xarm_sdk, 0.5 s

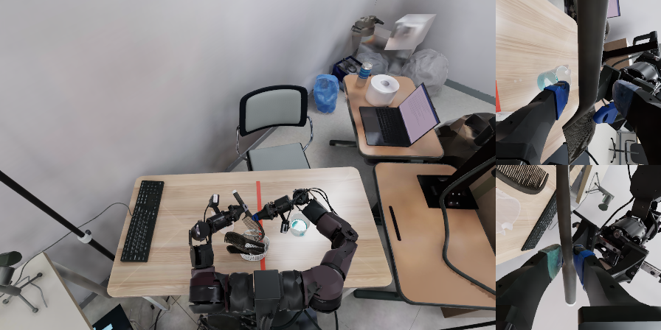R 301 20 259, -22 90 -39, -55 21 81, 10. L 334 57 277, 55 -78 -29, -14 -43 89, 41. Camera -154 30 1267, 57 1 -82, -3 -100 -3
right.set_servo_cartesian([300.7, 20.0, 259.4, 115.7, 26.7, -154.2])
right.set_gripper_position(88)
left.set_servo_cartesian([333.6, 57.1, 276.8, 107.9, -20.3, 28.9])
left.set_gripper_position(369)

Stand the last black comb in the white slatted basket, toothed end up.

right.set_servo_cartesian([286.2, 27.0, 259.2, 116.9, 12.3, -165.1])
right.set_gripper_position(0)
left.set_servo_cartesian([322.9, 100.5, 293.0, 110.6, -20.0, 28.6])
left.set_gripper_position(565)
